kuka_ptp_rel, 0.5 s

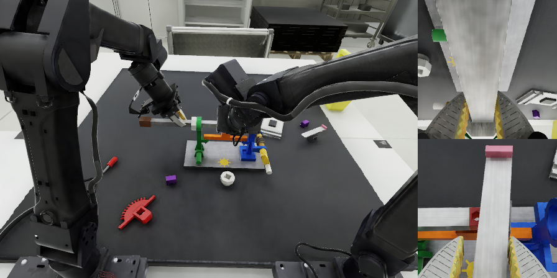R joints 49 92 58 -21 31 37, 331 -33 162, 72 1 -69, 1 -100 -1, 28. L joints -8 111 85 -58 31 -103, 363 113 139, 1 -52 -85, 100 2 0, 16. Camera -155 38 522, 76 -1 -65, 2 -100 4

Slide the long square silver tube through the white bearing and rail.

R: PTP_REL {A1 -2.28, A2 1.05, A3 0.39, A4 2.72, A5 -2.74, A6 -2.06}
R: GRIP(26.9)
L: PTP_REL {A1 0.05, A2 0.00, A3 -0.05, A4 0.05, A5 0.12, A6 -0.58}
L: GRIP(0.0)
